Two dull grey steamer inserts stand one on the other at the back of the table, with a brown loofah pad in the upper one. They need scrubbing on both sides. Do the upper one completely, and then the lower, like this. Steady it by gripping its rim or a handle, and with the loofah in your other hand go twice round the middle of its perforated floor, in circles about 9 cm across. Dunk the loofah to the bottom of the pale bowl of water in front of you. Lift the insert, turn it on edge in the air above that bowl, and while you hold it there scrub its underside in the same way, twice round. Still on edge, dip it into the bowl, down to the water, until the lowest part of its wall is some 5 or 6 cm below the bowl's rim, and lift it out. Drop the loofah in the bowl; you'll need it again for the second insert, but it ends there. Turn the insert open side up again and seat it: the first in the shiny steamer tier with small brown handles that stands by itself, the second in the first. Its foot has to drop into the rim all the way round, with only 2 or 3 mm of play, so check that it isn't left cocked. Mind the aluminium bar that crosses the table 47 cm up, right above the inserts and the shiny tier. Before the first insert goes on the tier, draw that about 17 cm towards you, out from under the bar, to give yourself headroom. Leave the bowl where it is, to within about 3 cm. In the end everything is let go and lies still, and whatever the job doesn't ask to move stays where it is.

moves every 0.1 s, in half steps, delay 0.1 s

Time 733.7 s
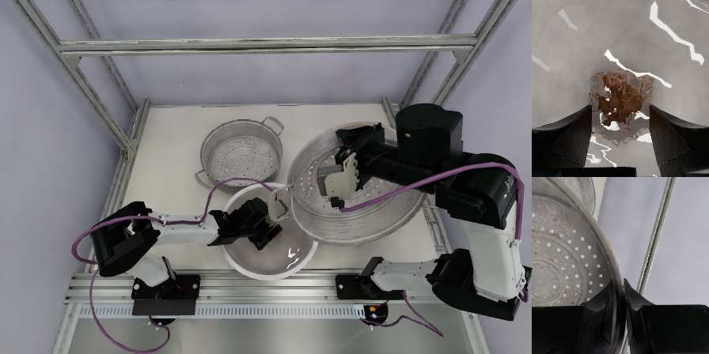C559 R534614339434544560474411537010 L497732335553576536556500417064

R517502512494514509491 L499500498500500500521
R530504523490526517491 L499500498500500500519
R540506530487534522491
R545512534483540528491
R548516534483542530491
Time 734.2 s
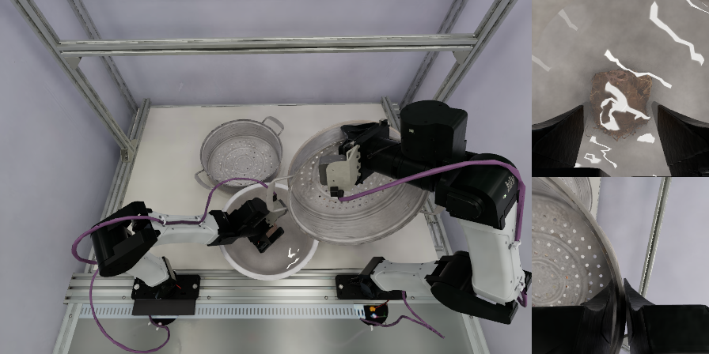C559 R539613343439541567488411543010 L497732335553576536556500417084

R548518534482544533491
R546520535481544534491
R548518534482544536491
R547520532483544538491
R547524530483544538491
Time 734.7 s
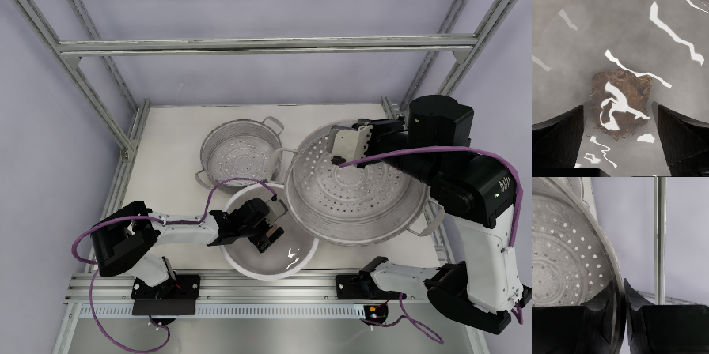C559 R548616350453539579516416551009 L497732335553576536556500417084

R548526527483544540491
R551528524483544540491
R550530523483544540491
R552536519483544540491
R549538516484544542491
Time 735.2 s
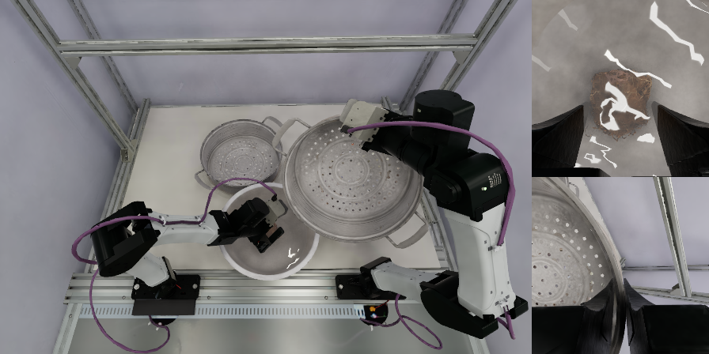C559 R559620356469540586545426550009 L497732335553576536556500417084

R552544513484546542492
R552544509484544542492
R551546504487544542492
R551548502487546542492
R550552500488544544492
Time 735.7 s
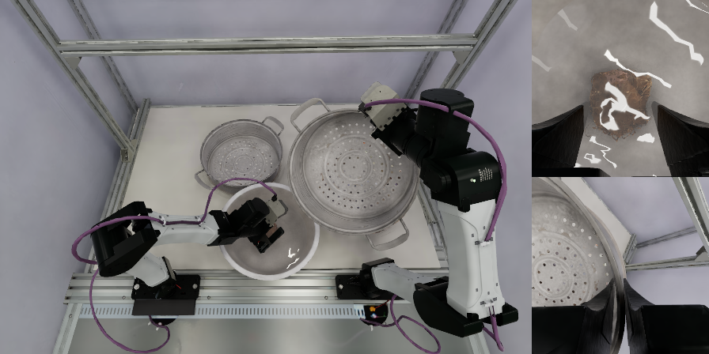C559 R571629359488545589570440540009 L497732335553576536556500417084

R549554498488546544492
R549556498488546544492
R546558498488544544492
R545562496489544546492 L500484500
R544566495489546546492 L499468498
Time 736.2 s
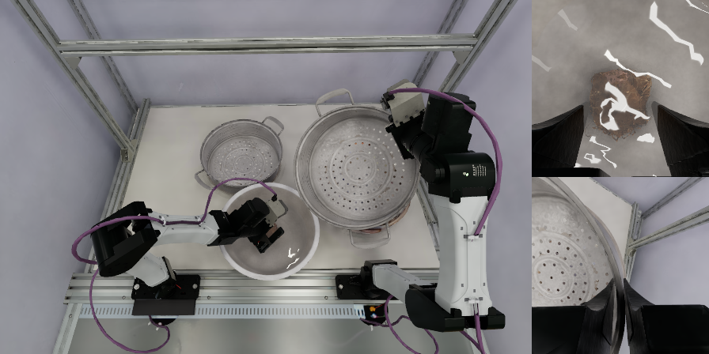C559 R584638359507552585587456519009 L497732335553576536556500417084

R538570494490544547492 L497444500
R535570494490544547492 L500424500
R535574494490546547492 L496408498
R534576495492544549492 L487406492
R533584498492546549492 L476416485
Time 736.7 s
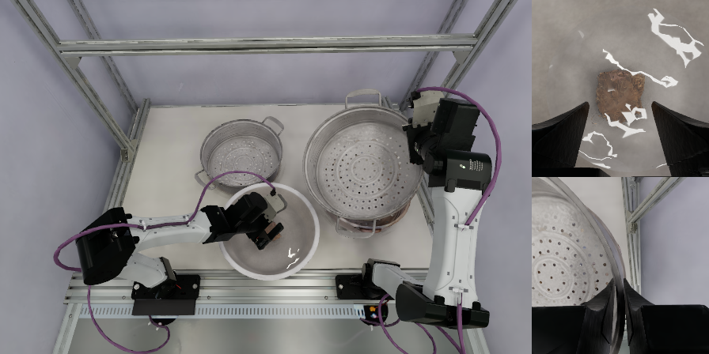C559 R594648358521559578595470497009 L497720334555574537556500417084

R533592498492546549492 L472424483495500506500
R530598500492544549492 L478454487496500508500
R527600500492544549492 L484480492496500508500
R513578500497534542492 L489500496496498508500
R507580500498530541492 L495504496496498505500
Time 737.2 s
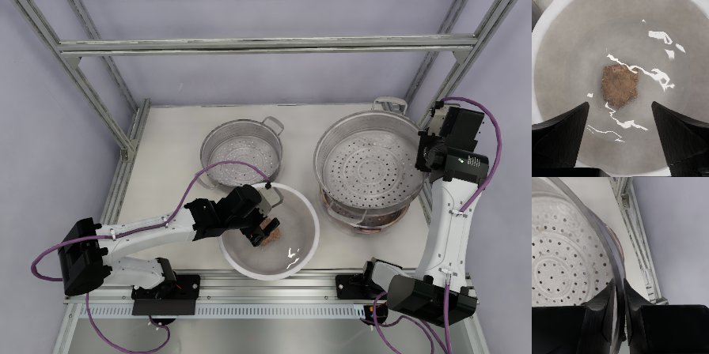C559 R605663356531568566595485471009 L494708332555575537556500417084

R504584499500528540492
R505592496499530538492 L504496502
R499590496499524536492 L502496503
R490580500501518532492 L505496504
R486568501502514529492 L504498505
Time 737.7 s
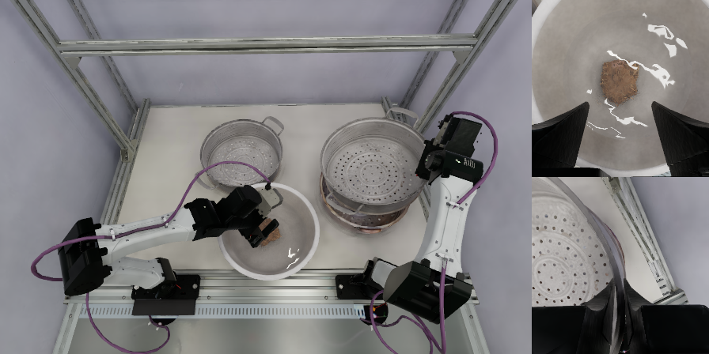C559 R611678355534574558589493456009 L494708332554576536556500417084

R484556502505512526492
R481550502504508525492 L501504502
R480546500505506524492
R476544498502506523492
R473542498502504523492
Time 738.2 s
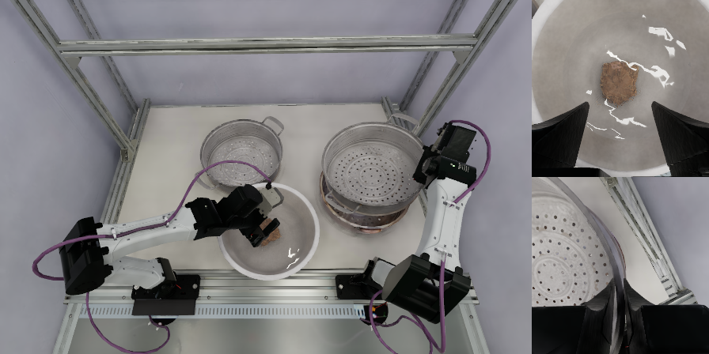C559 R612684356535575557588495453009 L494708332554576536556499417084

R472540496504504522492
R472540496504504522492
R471538494504504522492
R472528493504504522492
R472520493504504522492
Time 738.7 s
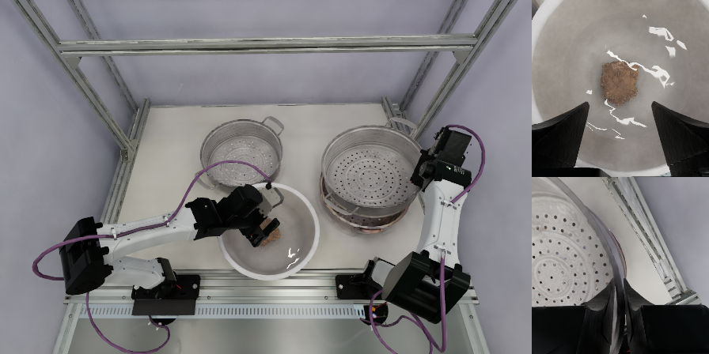C559 R612688356535575556588495452009 L494708332554576536556499417084

R472516493504504522492
R472516493504504522492
R471516492504502522492
R471516492504502522492
R472516493503502520492
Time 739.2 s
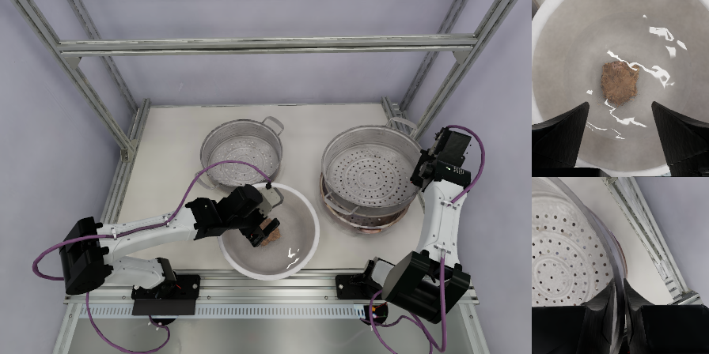C559 R612689356534575556587497451009 L494708332554576536556500417084

R474510495503500518492
R478504497502498513492
R484502495500498507492
R491502494
R495504494
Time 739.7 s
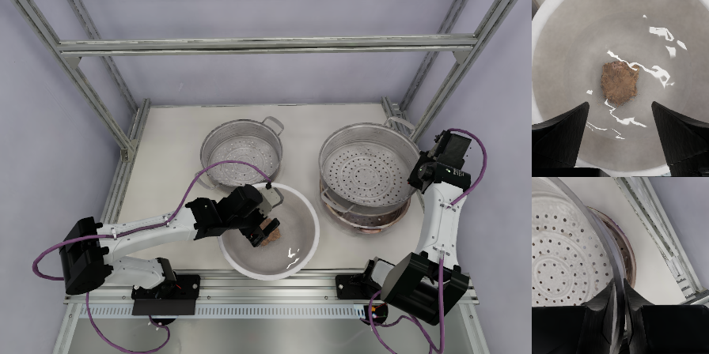C559 R609690356529576558587505451009 L494708332554576536556500417084

R499506496
R500504497
hold
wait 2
R515514494
R529526486
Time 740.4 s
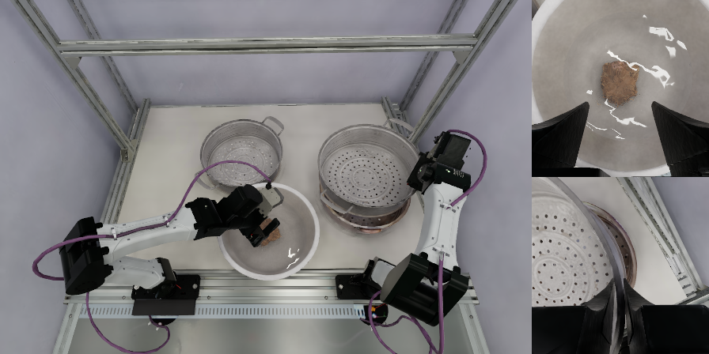C559 R608690355528577557587505450009 L494708332554576536556500417084

R537534482497498500492
R540528487
R527520502504492495492
R515520514505490496492
R505526516505490496492
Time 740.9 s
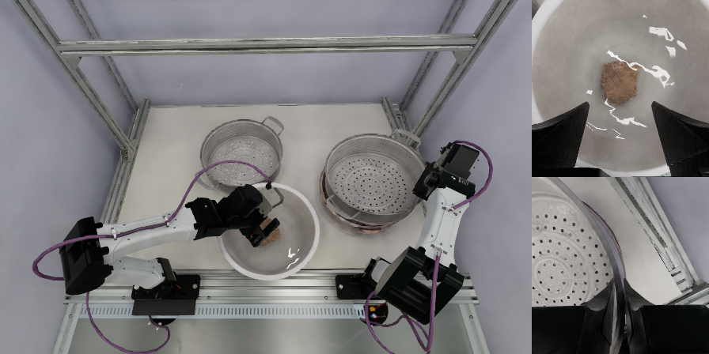C559 R614697350529579553585504447009 L494708332554576536556500417084

R504528515503492498492
R500526517503494498492
R497520520503494498492
R492512523506494498492
R489510526504494499492
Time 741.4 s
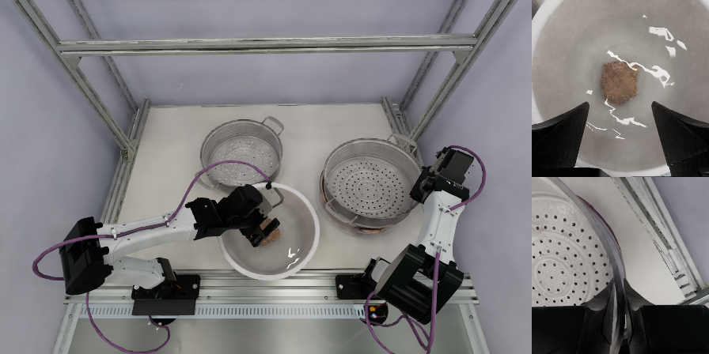C559 R613702351529579554586504449009 L494708332554576536556500417084

R493514520507496502492
R500520513506498505492
R502520506505498506492
R502520503503498508492
R505522504503496508492
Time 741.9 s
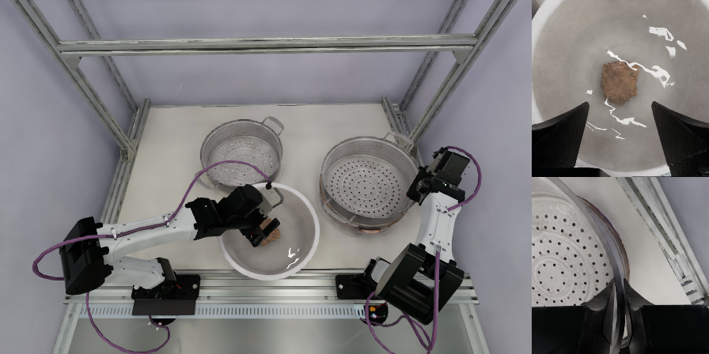C559 R612704353527578557586507450009 L494708332554576536556500417084

R504522505503496508492
R505524504503496508492
R506524505502494506492
R506526505502494506492
R506522505502494503492
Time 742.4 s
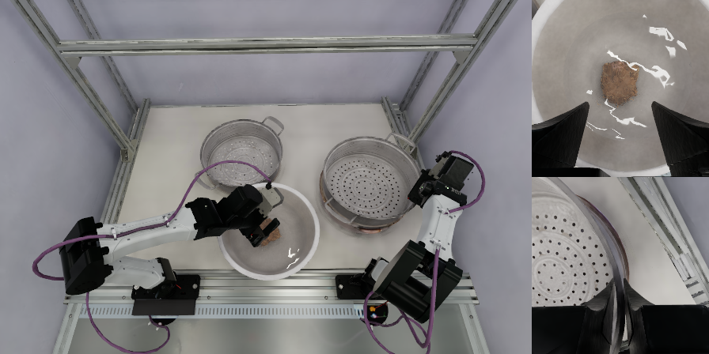C559 R613706352523578559585513449009 L494708332554576536556500417084

R505516506500494500492
R504514505499494498492
R504514505499494498492
R504514505499494498492
R504516505499494498492
R502514503
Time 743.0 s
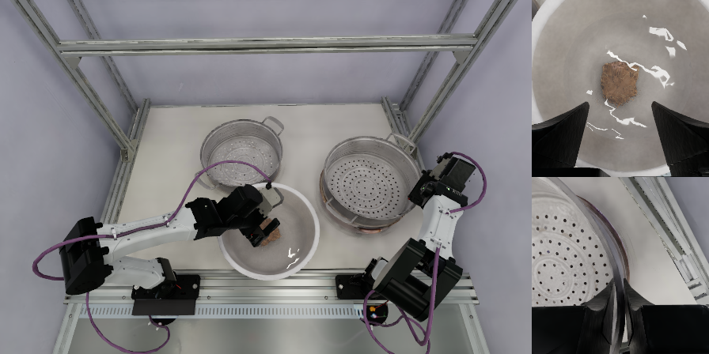C559 R613707353522577560585515450009 L494708332554576536556500417084

R504514502
R505510496
R504506495
R503504490
R503502490
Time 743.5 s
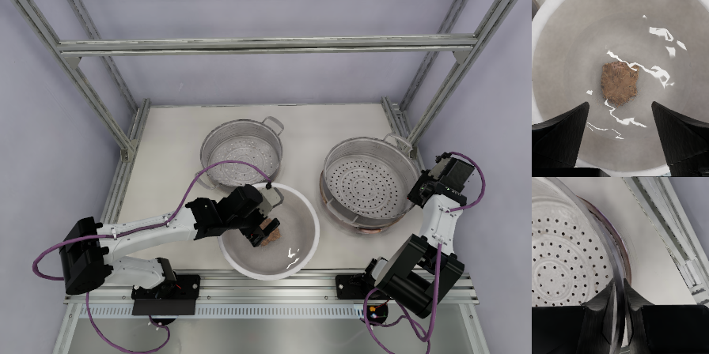C559 R613708354521576561586516451009 L494708332554576536556500417084

R503502490
R501502492
R501502492
R501502492
R501502492
R501502492
R501502494
R501502494
R501502494
R501502494
R501502494
R501502494
R499500496
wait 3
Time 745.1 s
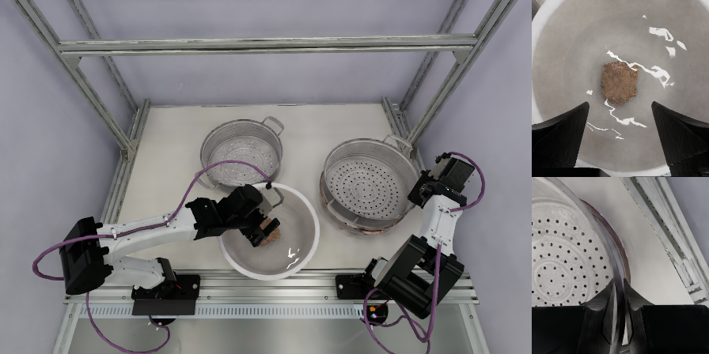C559 R614708353521577561586514452009 L494708332554576536556500417084

R497502500
R497496500500500500492
R497490500500502497492
R498484501502502496492
R500480503505502494492
R499478506506502491492
R498478511508502491492
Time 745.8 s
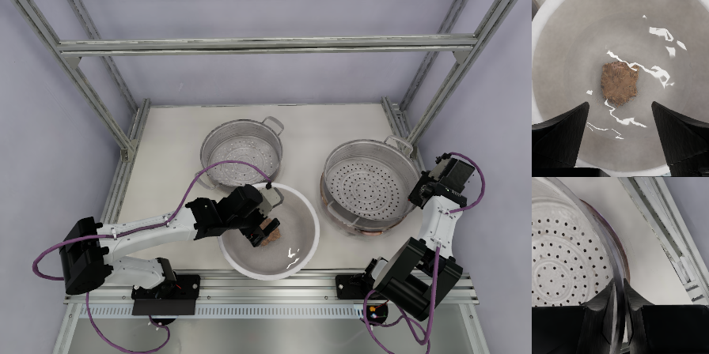C559 R614707352523577559586512451009 L494708332554576536556500417084

R496486515508500494492
R498498517509500498492
R498504517510500500492
R498510517510500503492
R499512516511500504492
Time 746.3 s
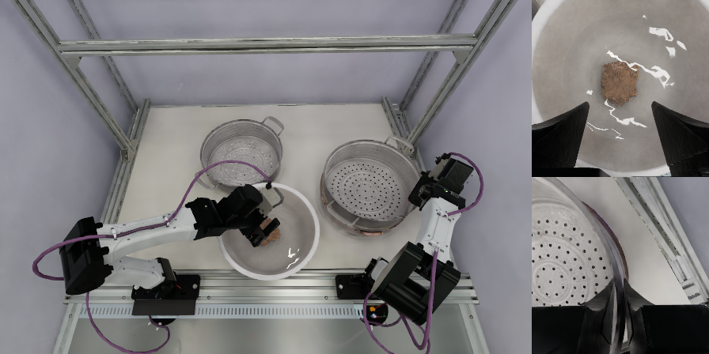C559 R614707351526576559586510450009 L494708332554576536556500417084

R499508516511498504492
R496508515509498506492
R495506514508498504492
R495506514508498504492
R495506514508498504492
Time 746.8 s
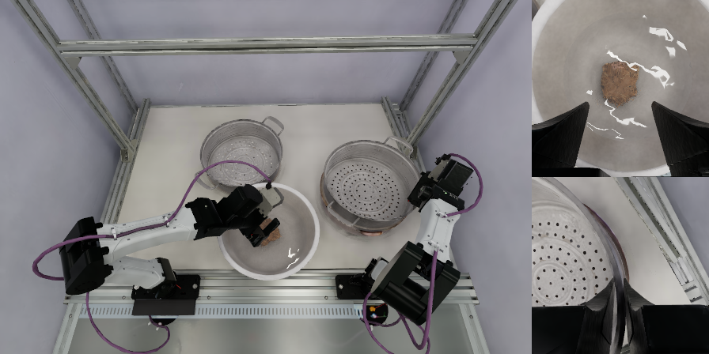C559 R614707352526575561586511450009 L494708332554576536556500417084

R497506512506498505492
R496506511505500504492
R497506510
R497506510
R496488508508500501492
R496472505512500499492
R495452504516500495492
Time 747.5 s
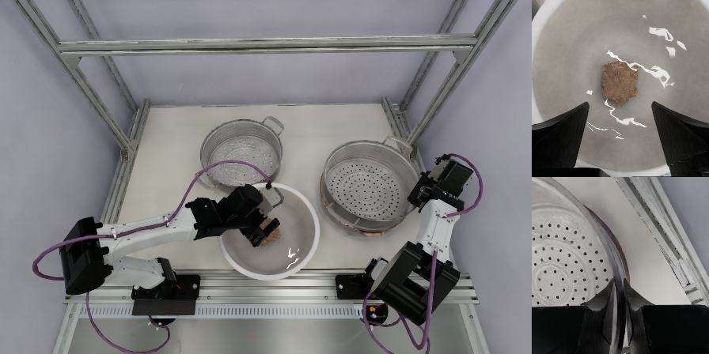C559 R614707352525574562586512451009 L494708332554576536556500417084

R495436504521500492492
R495430504524500489492
R493434508529500488492
R493440510531502492492
R494444512532502493492
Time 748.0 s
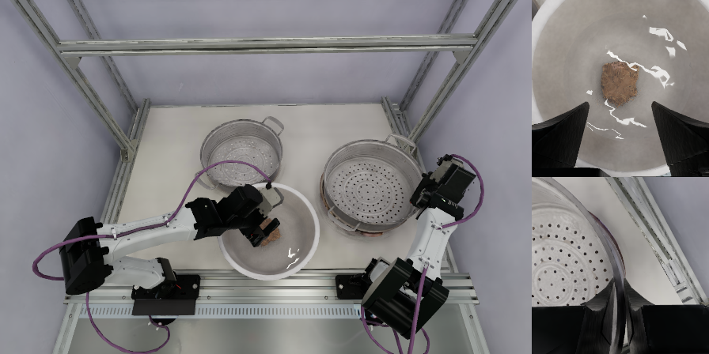C559 R614701350531568566588507452009 L494708332554576536556500417084

R495446516534500492492
R496444518534500492492
R497450522530498493492
R499456526525498496492
R500462527522498499492
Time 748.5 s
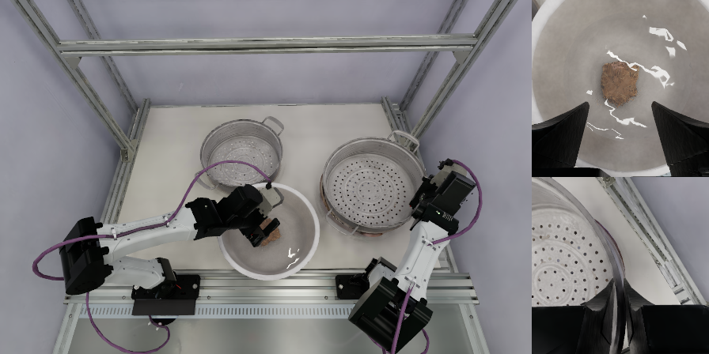C559 R613698348535560572587507452009 L494708332554576536556500417084

R500464527520498500492
R500464527519498498492
R500464527519498498492
R502466526519498498492
R504466525519500498492
R504468522517500500492
R503472518514502499492
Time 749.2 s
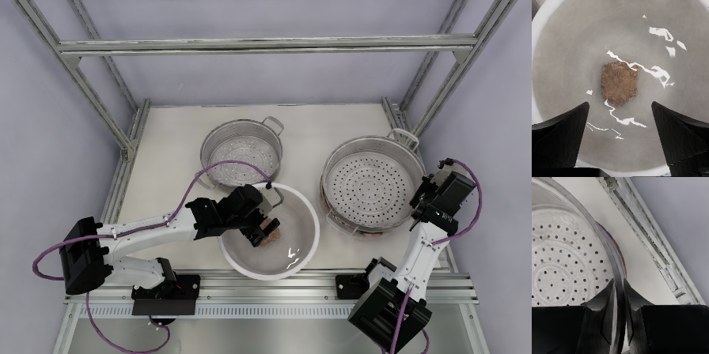C559 R614696349535557575588507453009 L494708332554576536556500417084

R498480511510502503492
R495486506506502505492
R497490502504502505492
R498492501
R500492500
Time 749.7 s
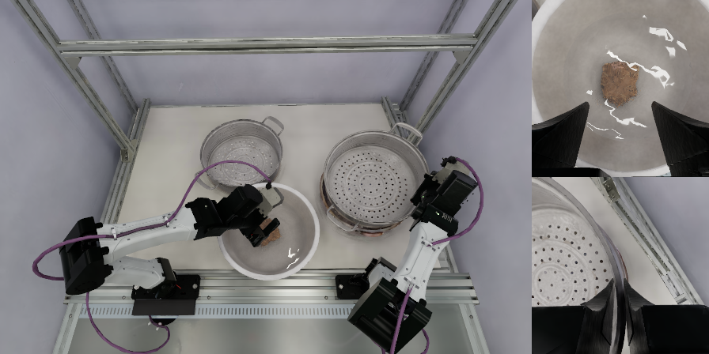C559 R614694351535554577588510453009 L494708332554576536556500417084

R500492500
R500492500
R500492500
R501506504495498504492
R502520509490498507492
R500532510487498510492
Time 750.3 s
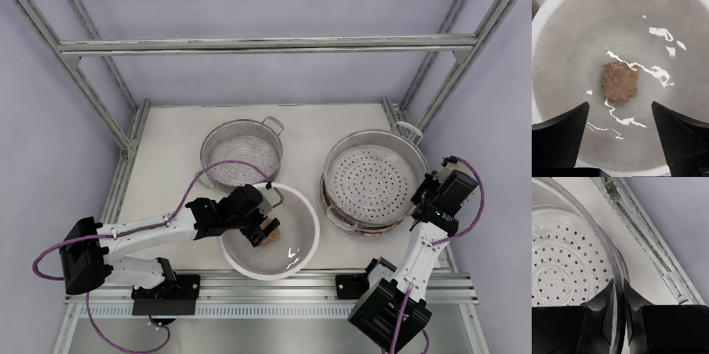C559 R614694351535554577588510453009 L494708332554576536556500417084

R498546507484498512492
R496548505484498512492
R497546502483498510492
R498546501483498510492
R498542501484498509492
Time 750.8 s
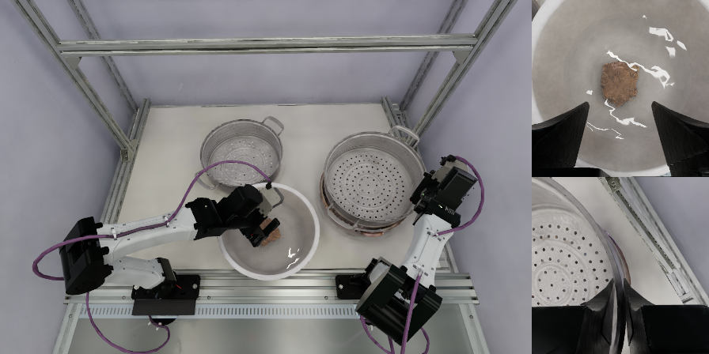C559 R614700353531561573587513453009 L494708332554576536556500417084

R500538500486498508492
R500534500488498507492
R500526500489498506492
R500526500489498506492
R500524503489498506492
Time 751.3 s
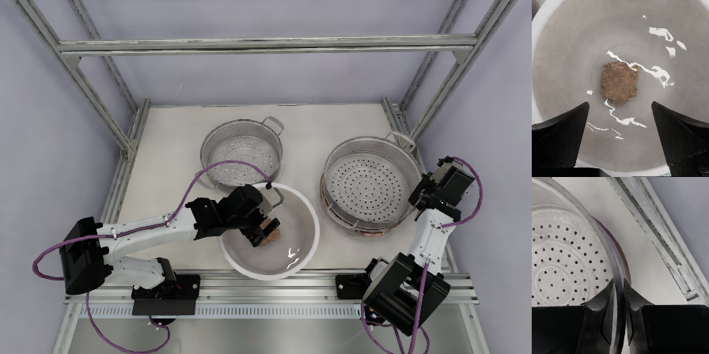C559 R614705353528566570587514452009 L494708332554576536556500417084

R498522501491498504492
R499526498489498506492
R499528498489498506492
R499526498489498506492
R499522498491498504492
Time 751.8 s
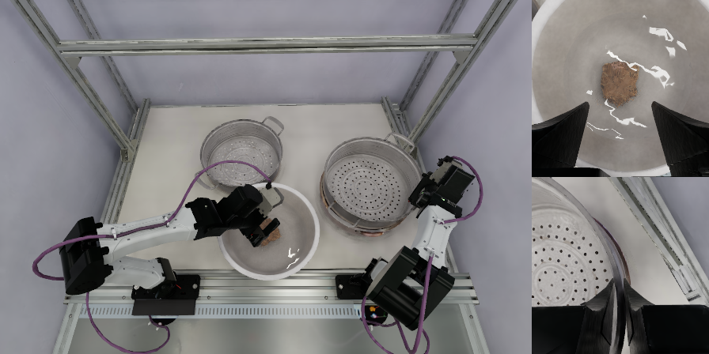C559 R615707353526569568586514452009 L494708332554576536556500417084

R498514497494498502492
R498512497
R498512497
R498512497
R498512497
R498510497
R498508497
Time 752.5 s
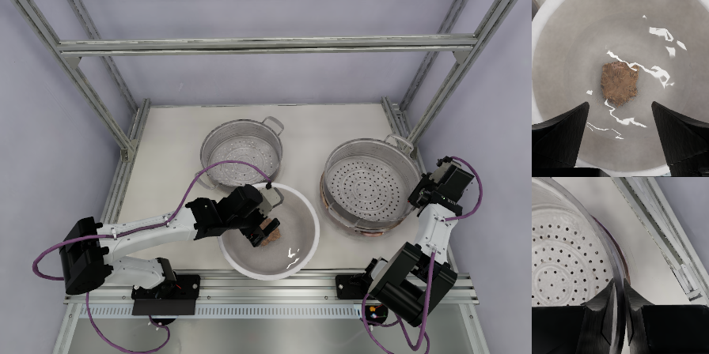C559 R615708353525570566586515452009 L494708332554576536556500417084

R498506497
R498504497
R498504497
R498504497497498500532
R498504497497500500532
R499504496497500500528
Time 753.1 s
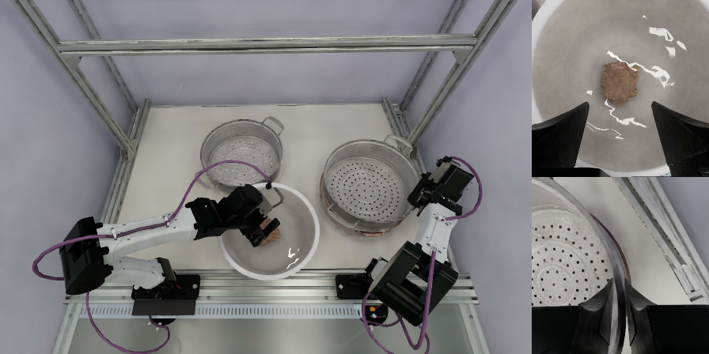C559 R614707354524570568587516453025 L494708332554576536556500417084

R499518486492502499500
R498524481488502501500
R498524481488502501500
R498522481490502500500
R497522482490502500500
R498520484491502502500
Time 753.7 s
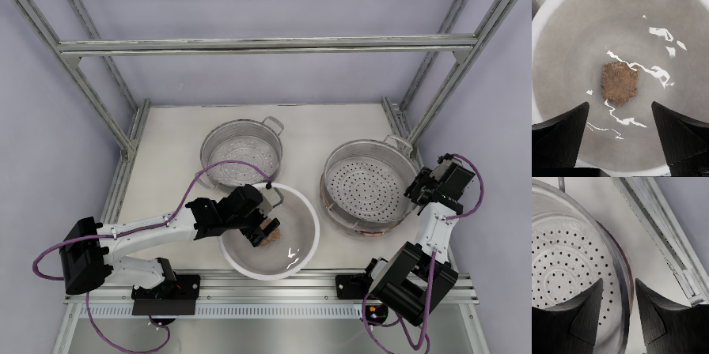C559 R615706355524568569587516453040 L494708332554576536556500417084

R496518485491500502500
R496514491
R498510494
R499506498
hold
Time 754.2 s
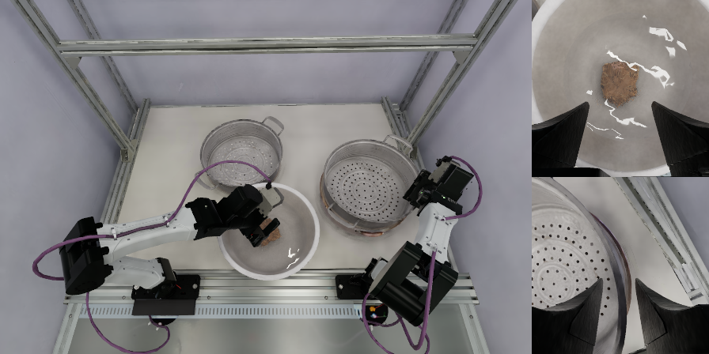C559 R614708353525571566586515452040 L494708332554576536556500417084

hold
hold
R497482492
R494462482
R487434470 L502514503500502500500
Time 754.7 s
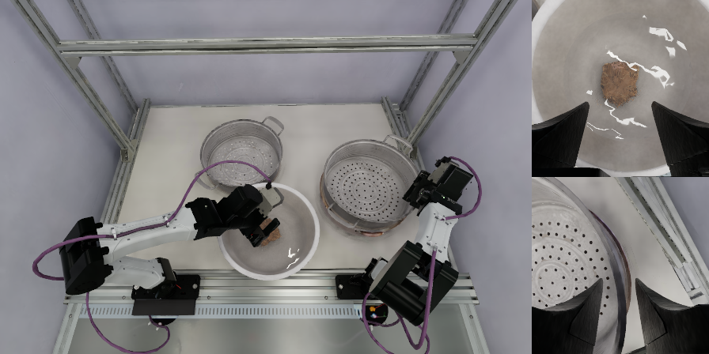C559 R614709353524573565586515452040 L494708332554576536556500417084

R488404464505500496500 L508528507500504500500
R493396470509500496500 L510538507
R482398473506500498500 L516556511501508502500
R466408475 L522562513503510498500
R456410478 L529562518505512494500
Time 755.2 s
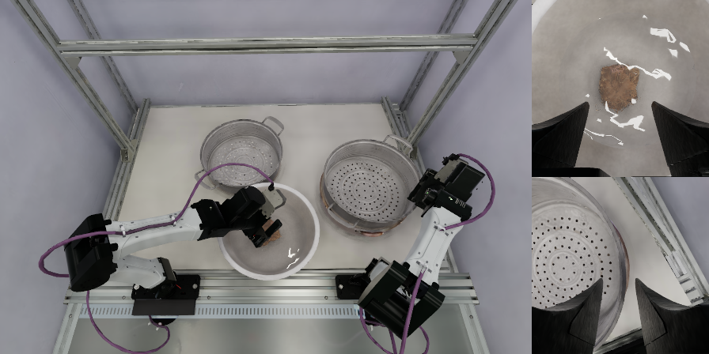C559 R612696347526572565586513451040 L496713333554576536555500417084

R442418496501498504500 L526554518505510494500
R427430512499498506500 L523542520506506491500
R418444521497502510500 L519534518506504491500
R448458514499508508500 L511524514505504494500
R456468518498514507500 L503528510
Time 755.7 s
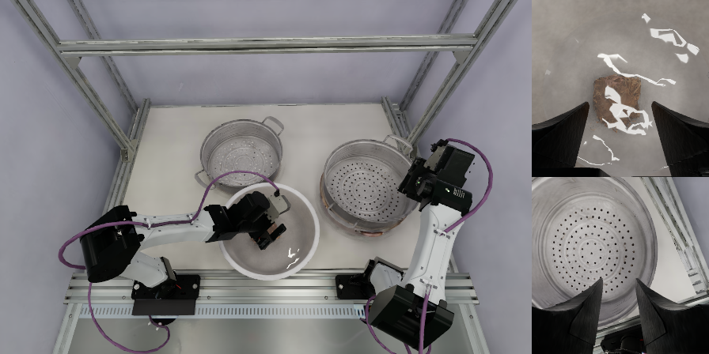C559 R598685349518573566591514460040 L500723334557574534552500414084

R452476526498516507500 L498532507500502500500
R434474539499512506500 L491540504
R452472533504512505500 L490536503
R461472532504518505500 L487538502498500504500
R458474534505520504500 L488538501498500504500
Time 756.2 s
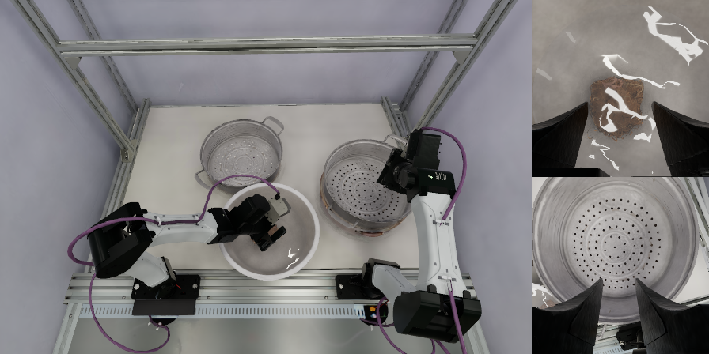C559 R586684354515577562591514461040 L500728335558574534551500414084

R438474544505516504500 L486546501496500505500
R452476536505514504500 L484540499498500507500
R458478537506518505500 L486528501
R456478538508518504500 L487518500
R438480544507516502500 L490512500
